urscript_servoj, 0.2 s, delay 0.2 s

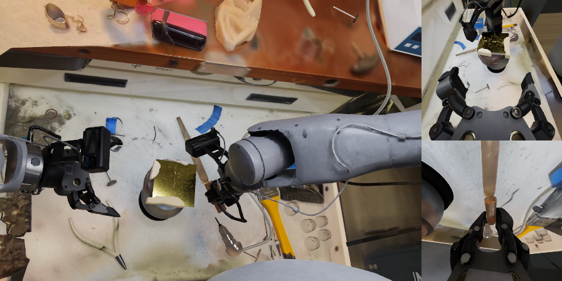R joints -170 73 133 -98 44 36 31, 292 -98 24, -9 0 -100, 42 -91 -4, 20. L joints 52 -31 -20 -90 71 -43 31, 303 125 121, 1 -94 -34, -100 -1 0, 120. Camera 121 212 853, 33 -32 -89, -5 -94 33
servoj([-2.9738, 1.2774, 2.3169, -1.7035, 0.7714, 0.6336, 0.5392]) # right
rq_move(213) # right
servoj([0.9147, -0.5457, -0.3526, -1.5625, 1.2399, -0.7437, 0.5331]) # left
rq_move(2) # left

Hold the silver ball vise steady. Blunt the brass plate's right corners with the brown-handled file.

servoj([-2.9564, 1.3200, 2.2723, -1.6887, 0.8160, 0.6071, 0.5108]) # right
rq_move(255) # right
rq_move(0) # left
